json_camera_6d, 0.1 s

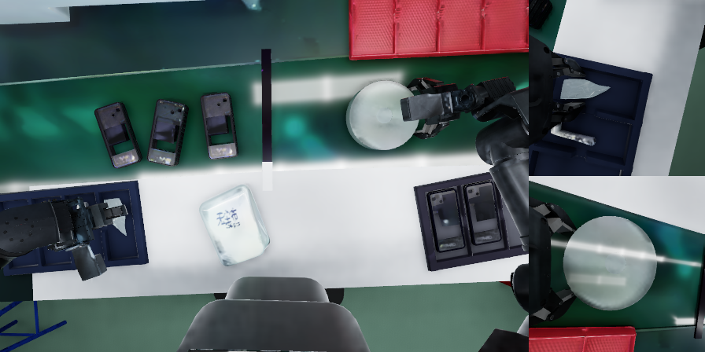R 365 -161 822, -24 -4 97, -18 -98 -8, 98. L -397 100 871, 8 0 100, -95 30 8, 53. Camera 861, -5 9 -99
{"right": {"position": [0.365, -0.161, 0.822], "rotation": [-0.956, 0.192, -0.223, -0.178, -0.980, -0.085], "gripper": 0.098}, "left": {"position": [-0.397, 0.100, 0.871], "rotation": [0.301, 0.953, -0.025, -0.950, 0.302, 0.077], "gripper": 0.053}}

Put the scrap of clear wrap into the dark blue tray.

{"right": {"position": [0.365, -0.161, 0.822], "rotation": [-0.956, 0.192, -0.223, -0.178, -0.980, -0.085], "gripper": 0.096}, "left": {"position": [-0.392, 0.095, 0.841], "rotation": [0.305, 0.952, -0.016, -0.949, 0.305, 0.078], "gripper": 0.054}}
